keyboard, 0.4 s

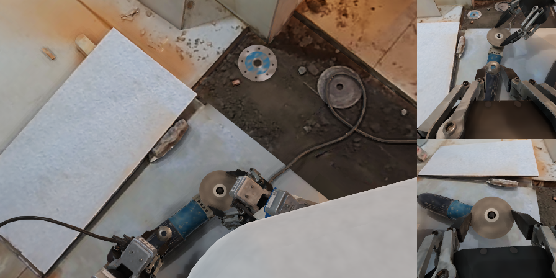R 23 1094 155, -62 71 35, 49 0 87, 76. L -85 1034 62, 43 71 56, 79 0 -61, 27. Camera 1190, 0 97 23, 100 0 0

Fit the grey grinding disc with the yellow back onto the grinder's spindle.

R> f10 x41 L> x27
